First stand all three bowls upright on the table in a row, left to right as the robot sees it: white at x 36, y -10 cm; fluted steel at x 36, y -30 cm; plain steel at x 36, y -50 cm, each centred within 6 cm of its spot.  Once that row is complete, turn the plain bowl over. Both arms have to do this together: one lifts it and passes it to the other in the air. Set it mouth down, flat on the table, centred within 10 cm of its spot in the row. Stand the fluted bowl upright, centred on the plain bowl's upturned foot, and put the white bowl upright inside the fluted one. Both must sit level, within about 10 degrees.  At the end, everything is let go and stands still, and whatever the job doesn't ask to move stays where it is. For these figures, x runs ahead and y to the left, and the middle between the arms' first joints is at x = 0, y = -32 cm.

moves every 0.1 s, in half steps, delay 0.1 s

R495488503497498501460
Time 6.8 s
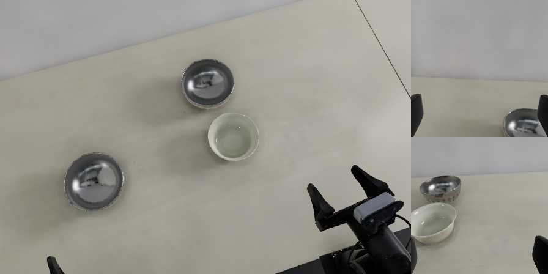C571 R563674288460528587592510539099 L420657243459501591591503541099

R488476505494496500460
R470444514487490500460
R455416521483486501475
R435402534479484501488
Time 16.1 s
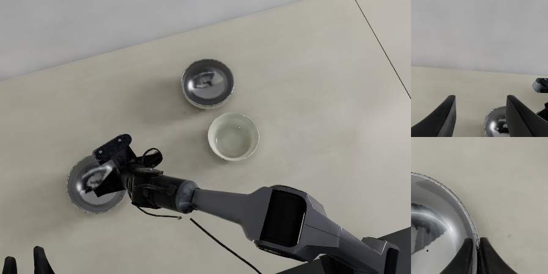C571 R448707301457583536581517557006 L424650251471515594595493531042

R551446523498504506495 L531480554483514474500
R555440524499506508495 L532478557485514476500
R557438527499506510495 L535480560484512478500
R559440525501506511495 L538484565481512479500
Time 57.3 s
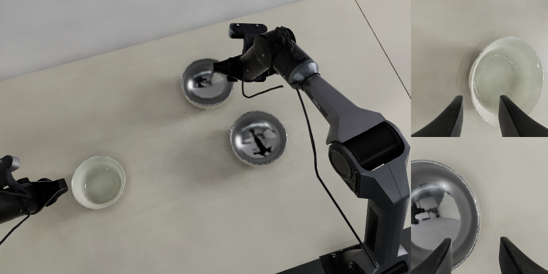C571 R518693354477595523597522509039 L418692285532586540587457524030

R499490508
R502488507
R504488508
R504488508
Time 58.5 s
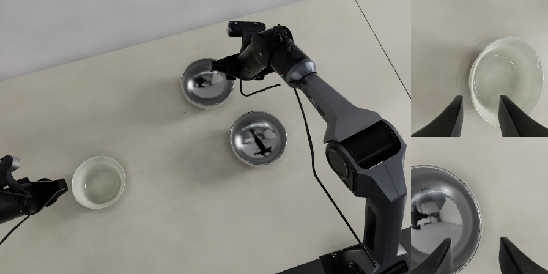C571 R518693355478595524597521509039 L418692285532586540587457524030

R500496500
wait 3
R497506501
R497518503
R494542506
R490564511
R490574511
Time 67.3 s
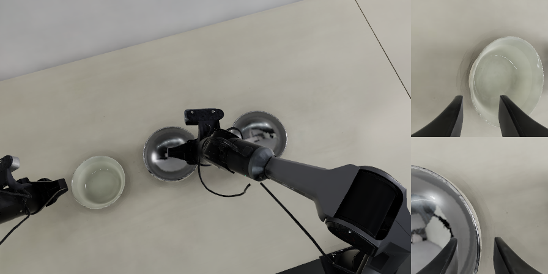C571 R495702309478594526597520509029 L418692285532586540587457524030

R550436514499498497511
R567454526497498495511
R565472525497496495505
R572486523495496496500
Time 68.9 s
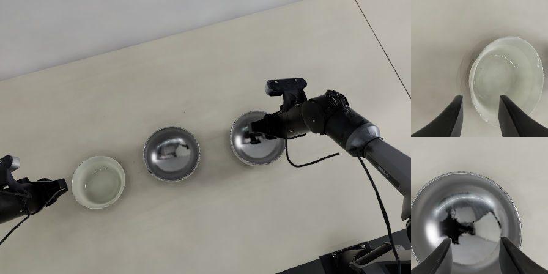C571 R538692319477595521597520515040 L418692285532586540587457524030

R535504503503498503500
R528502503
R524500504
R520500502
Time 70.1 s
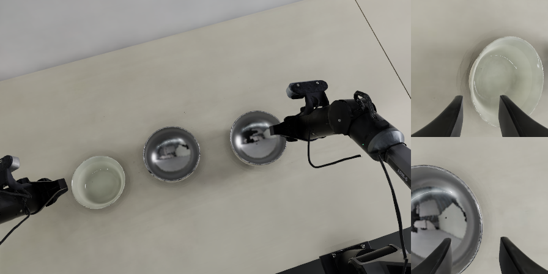C571 R548693319475594522596521518040 L418692285532586540587457524030

hold
hold
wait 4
R499510502
R497520503
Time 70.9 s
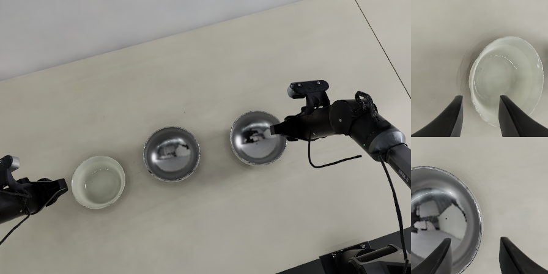C571 R549693319475594523596521517040 L418692285532586540587457524030

R494542506
R491564508
R491574508
R489570507
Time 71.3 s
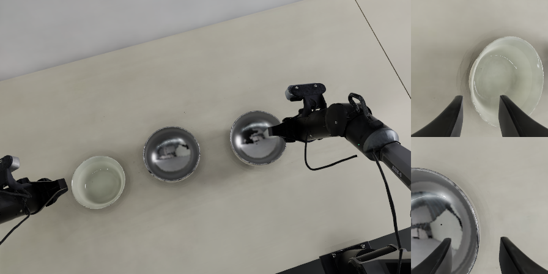C571 R548699320475594524596522517040 L418692285532586540587457524030

R490552505
R491536503
R494520500498498499460
R494514498498498499460
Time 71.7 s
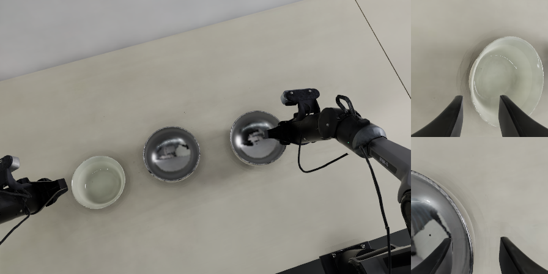C571 R548706322475594524596522516032 L418692285532586540587457524030

R495510496496498499476
R496510494496498499495
R497510495
R497510495
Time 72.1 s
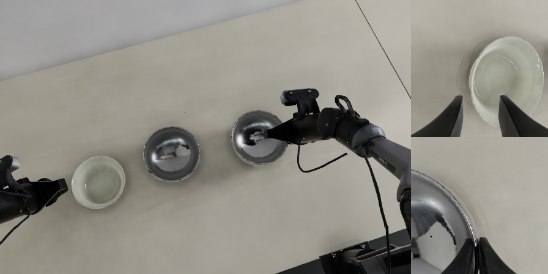C571 R547707322475594525596522516005 L418692285532586540587457524030

R496510494
R496510494 L501498503
R496510494 L503498503
R496508494 L520490517498500499511
R496506494 L535482528495500496511
R497494497498500499496 L554474541493502496505
R496484499501498498496 L568472543490504493500
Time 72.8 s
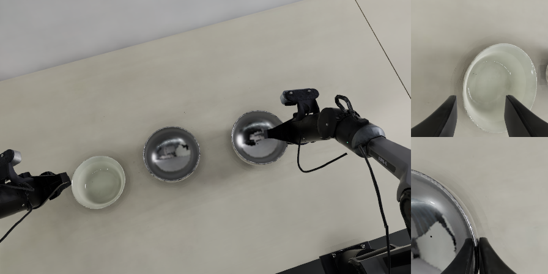C571 R547707322475594525596522516005 L420689288531586540587457525040

R496474501 L575476541488504492500
R494458506511498499496 L579482536486504491500
R493448515517498499496 L580486532485502493500
R491444520521498499496 L582486533485502493500
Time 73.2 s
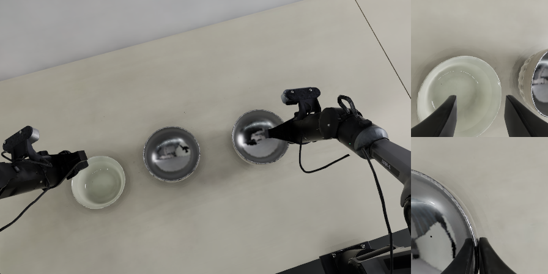C571 R548703322475593526596521517005 L431684297533587537586456526040

R493458517518498497496 L559494519489502494500
R491462520521498499496 L560494517489502494500
R490458524528496498496 L568494518489502496500
R489454528534496500496 L581490522487502496500
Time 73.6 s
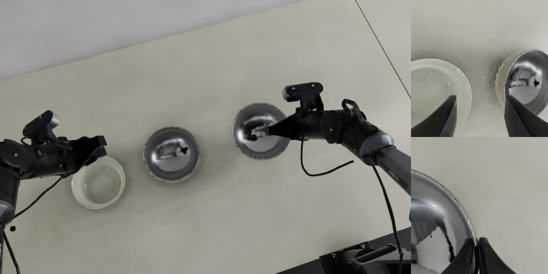C571 R547696324476590537596517521005 L443680302536587533585455528040

R491466522525498500496 L561496511489502496500
R489468520525496502496 L562498509489502496500
R486466518528494503496 L570496510489502496500
R483460520532492504496 L584494512488500498500
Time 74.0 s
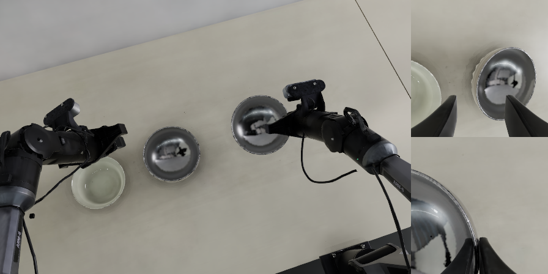C571 R546692327475584548596514524005 L453677306537588530584455529040

R486466518527494502496 L563498506490500499500
R484466516527494502496 L565500502490500499500
R482464515530492503496 L571500502490502499500
R479462514534492507496 L583498504490500499500
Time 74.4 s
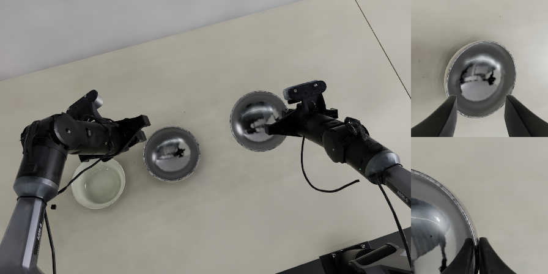C571 R545689329473578557595512529005 L463675307538589527584455531040

R481466513525494506496 L565502500490500497500
R480466510525494506496 L564502496490500499500
R476466509529494507496 L571502494490500499500
R475464507534492507496 L584500493490500499500
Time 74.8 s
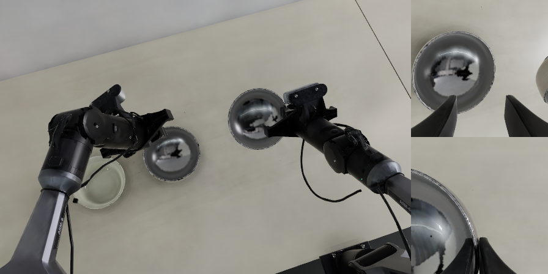C571 R544686330470570565594510533005 L474674309539589525583455533040

R479468508525494506496 L566504492492500499500
R479466506525496508496 L564504489492500499500
R476466503529494509496 L569504487492498499500
R475466500530492510496 L578504485492498499500
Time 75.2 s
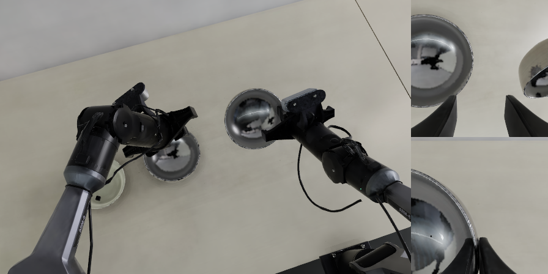C571 R541684330466560572592507537005 L486672308539589523582455535040

R479470501527494509496 L564506485492500499500
R479470501525494508496 L555508486494500500500
R477472499522492509496 L547508486493500502500
R480474498520492509496 L544508487493500502500
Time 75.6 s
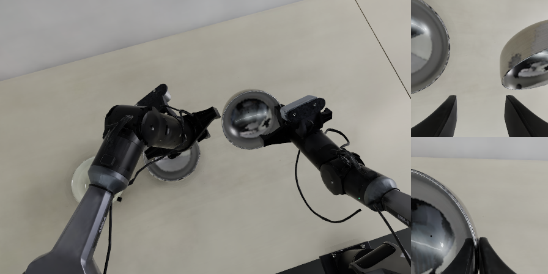C571 R539681329463550578591505540005 L496671307540589522581454537040

R480476498517494507496 L540508486493500502500
R479480500515494507496 L533510488
R481482500513494506496 L526510490
R485484501511496506496 L520510492
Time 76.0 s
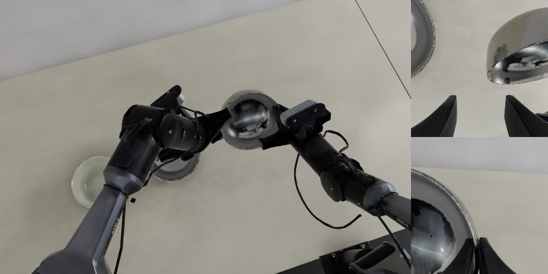C571 R538679328460544580590504543005 L502671306540589521581455538040

R485488500509496505496 L518510491
R484488499509494505496 L520512492496500501500
R484488499511494506496 L522510490
R482488498510494507496 L520510490
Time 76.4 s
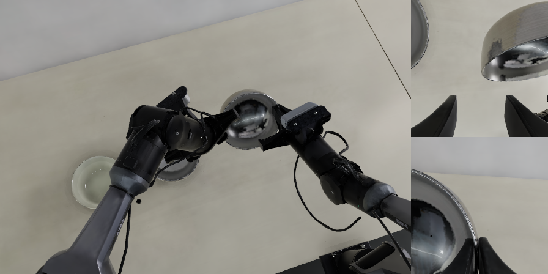C571 R538679328459540582590503544005 L505671305540589521581455539040

R484490499506496506496 L515510492
R485490501504496506496 L510510495
R487492502503496503496 L505510497
R489492503503498503496 L505510497
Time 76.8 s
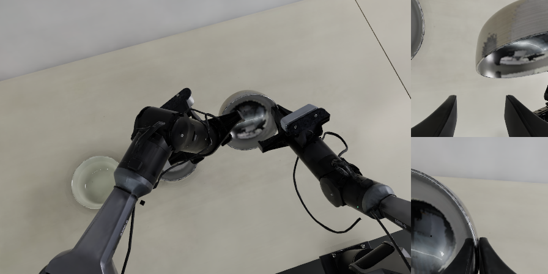C571 R537678328457538582589503545005 L506671304540589520580455539040

R487492502503498503496 L505510497
R489492503503498503496 L505510497
R489492503503498503496 L505510497
R491492503 L505510497
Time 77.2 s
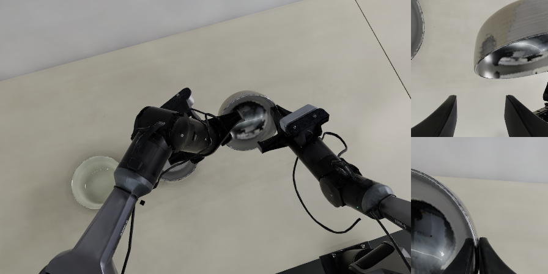C571 R536678327457538582589503545005 L506671304540589520580455539040

R491492503 L505512497
R491492503503498505496 L503510497
R491492503 L503508497
R491492503 L503506497
R489492503 L503506497
R489492503503498503496 L503506497
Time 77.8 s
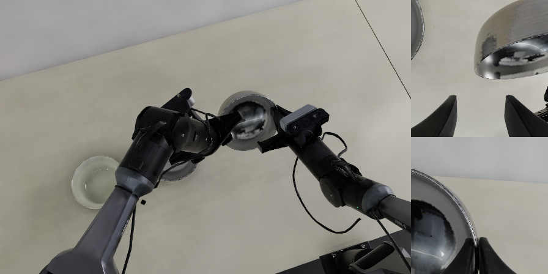C571 R536678327457538582589503545005 L506671304540589520580455539040

R491492503 L503506497
R492492504 L503506497
R495494503 L503506497
R495494503 L503504499
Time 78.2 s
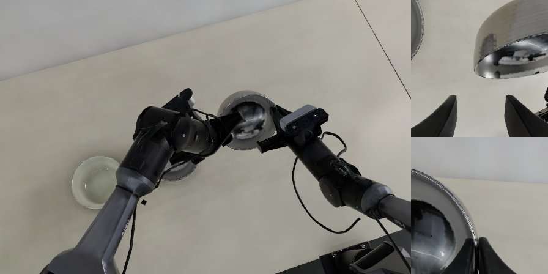C571 R536678327456538582589504546005 L507671304540590520581456539040

R495494503
R494492504
R494494504
R494494504
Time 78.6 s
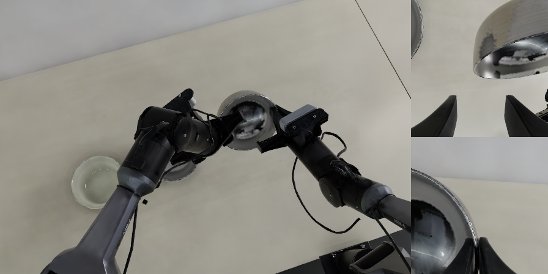C571 R536678327456538582589504546005 L507672304540590520581456539040

R495494503
R497492503
R496492505
R496492505 L502508501
R495492503 L505516504
R495492503 L511536512
R495492503 L515550518
R496492505 L513544517
R496492505 L512540516
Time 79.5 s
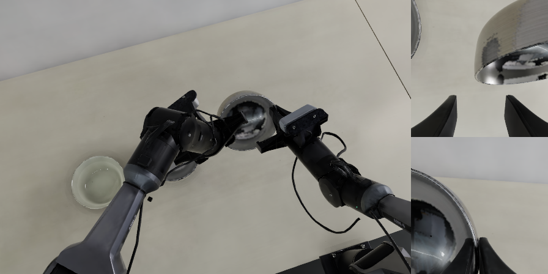C571 R536678327456538582589504546005 L508678306539590519581457540040

R497492503 L510534516
R495492503 L510532516
R495492503 L510526514
R496492505 L508516509
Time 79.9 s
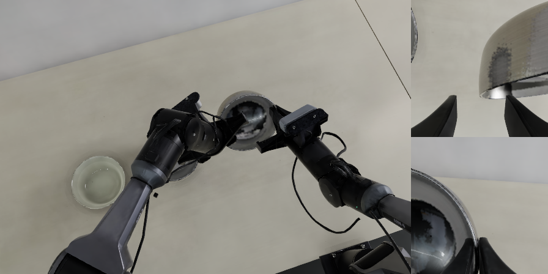C571 R536678327456538582589504546005 L509683307538591518581458540040

R496492505 L507512511
R497492503 L506510513
R495492503 L508512513
R495492503 L508510515
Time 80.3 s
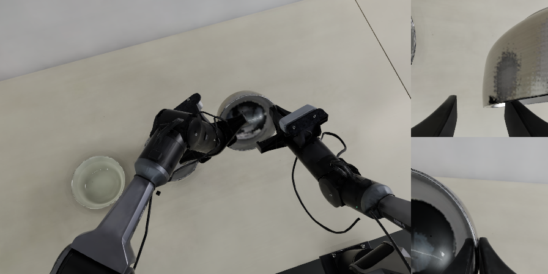C571 R536678327456538582589504546005 L510686308538591518582458540040

R495492503 L505506516
R496492505 L506502514
R496492505 L505498512504500495461
R497492503 L503496511504500495461
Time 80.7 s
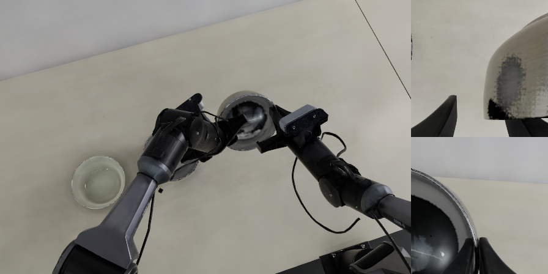C571 R536678327456538582589504546005 L510688309538591517582458540025

R495492503 L503494509503500497476
R496492505 L499498508503500499495
R496492505 L498498508503500499495
R496492505 L498498508503500497495
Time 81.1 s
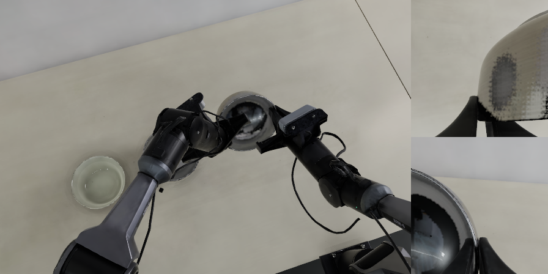C571 R536678327456538582589504546005 L511688309539590518581457539006

R496492505 L498498508
R497492503 L498498508
R497492503 L498498508
R497492503 L498498508
R497492503 L500498506
R497492503 L500498506
R497494503 L501498504
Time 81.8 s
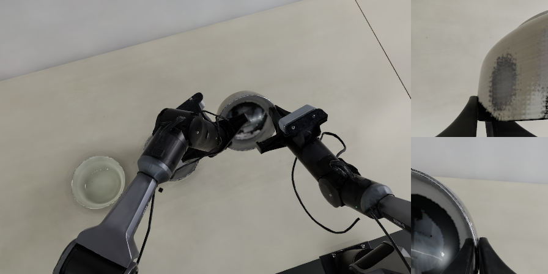C571 R536678327456538582589503546005 L511688310539590518581457539006

R499494504 L499498504
R499494504
R497494503
R497494503
R499496504
R499496502
R497496501
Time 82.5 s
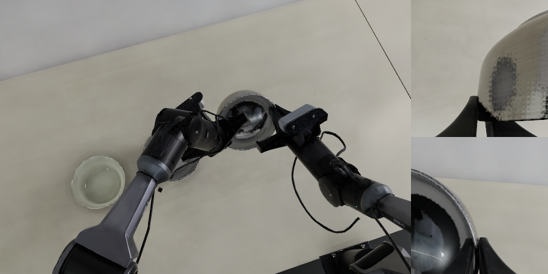C571 R536678328456537582589503546005 L511688310540590518581456539006

R497496501
R497496501
R499496502
R499496502
R499496502
R497496501
R497496501
R497496501
R499496502
R499496502
R499496502
R497496501
R497496501
R497496501
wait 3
R499498502501500503537
R499498502501500503537
R500502500500500500526
R500512494497498495507
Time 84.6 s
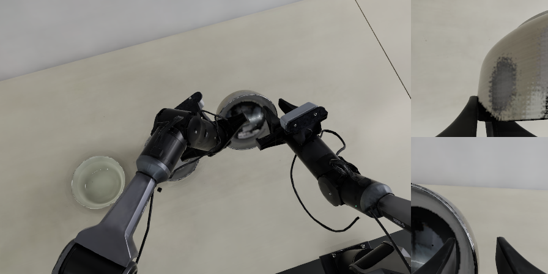C571 R535676329456534583589506545036 L511688310540590518581456538006

R502516494496498492500
R502516494496498492500
R502516494496498492500
R504516493496498492500
R504516493496498492500
R507512485496498492500
R508508475496498492500
R523502461496500492500
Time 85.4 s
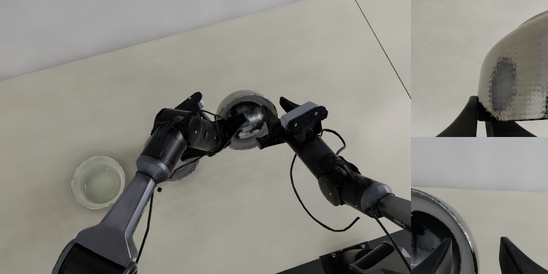C571 R535674329455532583589506546040 L511688310540590518581456538006

R538500447492502491500
R565506462492512491500
R582514480490522491500 L502498501
R572520492490520491500 L502498501502500501495
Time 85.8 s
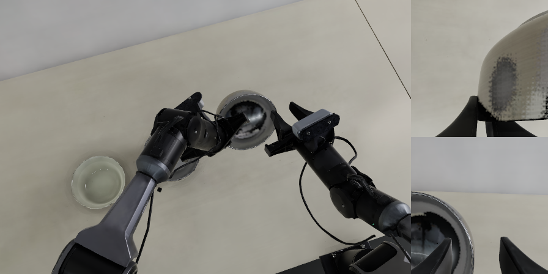C571 R540670323458531585590506543040 L511688310540590518581456539006

R577524504490522491500 L503500503508502501495
R582528512490526491500 L504500506513506498495
R589530516490528491500 L507500504518508497495
R563528508490518491500 L508496502513508498495
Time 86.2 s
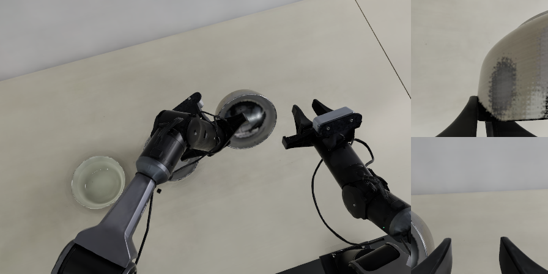C571 R554669327472532591596506527040 L510689311540589522582455536006

R562536509482518490500 L515494505522512497495
R567546515474520490500 L521494507533516496495
R558558515462516488500 L524496510544518500495
R544568512454510485500 L527496513547518503495
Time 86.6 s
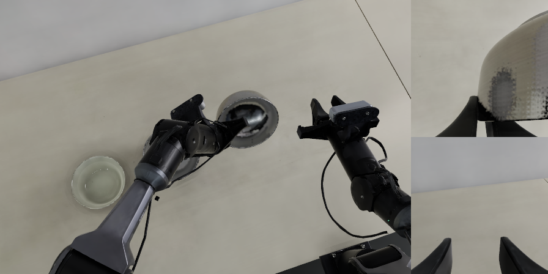C571 R563671330482537591598506517040 L511689312542586530583451526006

R529576501445504487500 L527494515551516506495
R523578493441500487500 L524494516550516508495
R518572483440496489500 L520492515549516510495
R516568478439494493500 L518492516551518510495
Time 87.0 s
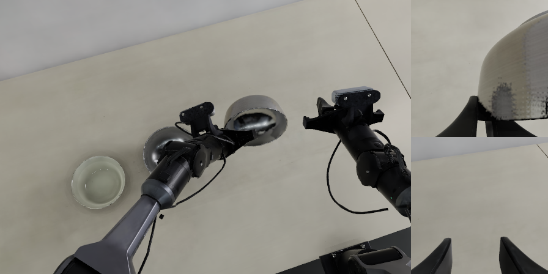C571 R568678332488558580599505511040 L515691314543578546586449505006

R512562468439492495500 L518492516551516512495
R512556464440490496500 L518492516550514514495
R508548456442486498500 L520490515550512514495
R505540451441484500500 L518490514550512516495
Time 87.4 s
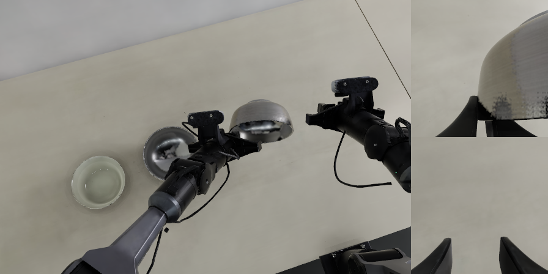C571 R570684330486578561599509511040 L517691316543567561589457485006

R501530446442484504500 L518494514550510520495
R498524442443484507500 L517500514547506524495
R498516442447484508500 L513506511545502525495
R495512444451482509500 L511508510542502526495
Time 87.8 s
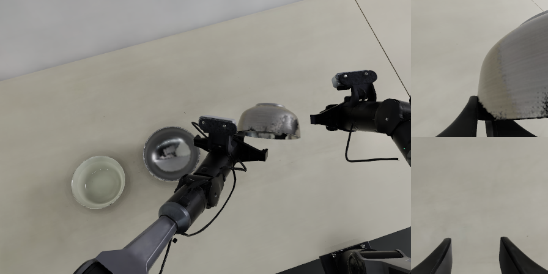C571 R570686324481592534598515514040 L521690319540551576591475468006

R494510452463486509500 L510506509541498528495
R494512460472488508500 L510504509541496530495
R495512469482492505500 L508504509538492531495
R495512475486492504500 L508504509538490533495
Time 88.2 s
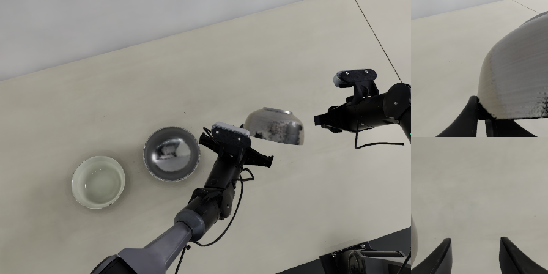C571 R570686321477595523597520516040 L522691320535541585593496464006

R497512478489494503500 L507500511535488534495
R497512478489494503500 L506494513535486534495
R497512478489494503500 L507492511533482534495
R497512478489494503500 L507492511533480534495
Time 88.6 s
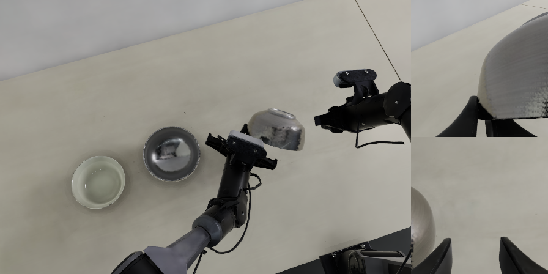C571 R570685321476595522597521516040 L524693322523530593593521470006

R496512480489494501500 L508494509531478533495
R496512480489494501500 L506496508529476534495
R496514480489494503500 L504496506528474532495
R497514478489494503500 L503496505527474528496
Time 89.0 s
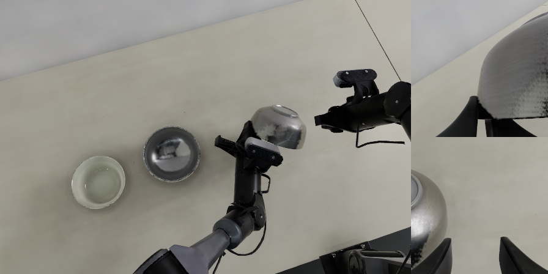C571 R570685321476595522597521516040 L526693324509517598589543485006

R497512478489494501500 L501496503521480519496
R497512478489494501500 L502494501517486514496
R497512478489494503500 L501494498510492507496
R497512478489494503500 L501492496506496502496
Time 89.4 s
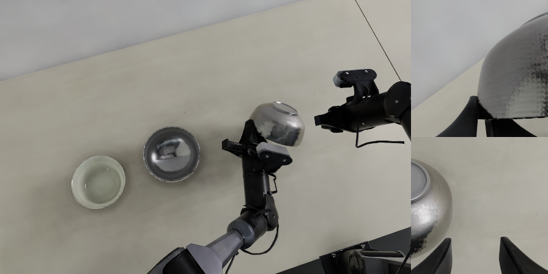C571 R570686321476595522597521516040 L526693325497506600583555499006

R497512478489494501500 L501494496
R496512480491494501500 L501494496
R496512480491494501500 L503494497
R496512480489494501500 L503494497
R496512480489494501500 L503494497
R496512480491494501500 L501494496
R497514478489494501500 L502494494
R497514478489494501500 L501496496
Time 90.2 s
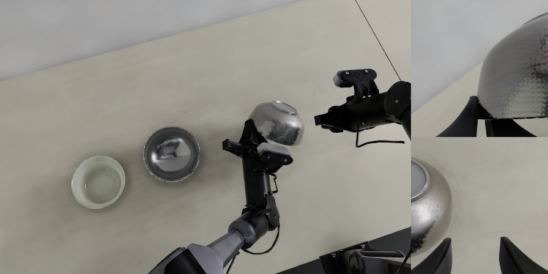C571 R570685321476595522597521516040 L526693325497506600583555499006

R497514478489494501500 L501496496
R497514478489494501500 L501496496
R497514478489494501500 L501496496
R497514478489494501500 L501496496
R498512480491494501500 L501496496
R499510485493496502500 L501498496
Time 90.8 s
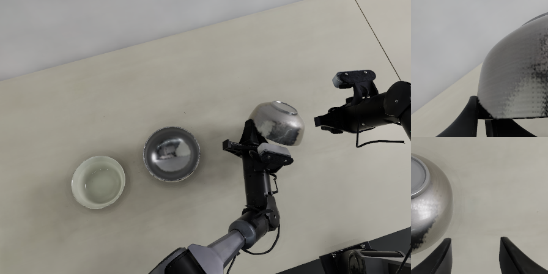C571 R570686319476595519596521517040 L526692325497505600583555500006

R499506491 L501498498
R500504494
R500504494
R499504496
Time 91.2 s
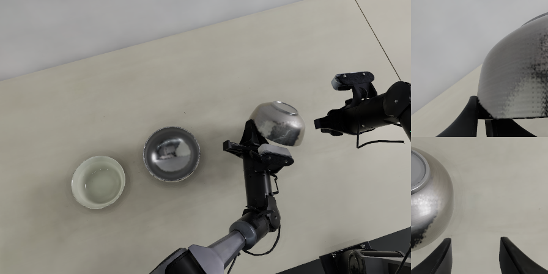C571 R570687319476595517596521518040 L526692325497505600584555500006

R499504496
R499504496
R499502496
R499502496
R499502496
R499504496 L500506500
R499502496 L500512500
R499502496 L500526500
L501540498
